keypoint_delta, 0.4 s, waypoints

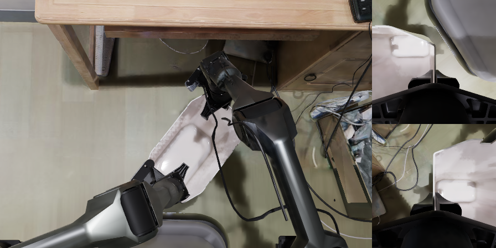R 210 1127 222, 27 93 -24, -61 -3 -79, 3. L 36 1129 -20, -5 100 -3, -61 -5 -79, 3. Camera 850, 8 99 15, 100 -8 0

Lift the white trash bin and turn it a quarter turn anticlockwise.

R500504498499499496505499503 L499502499501500501495500495
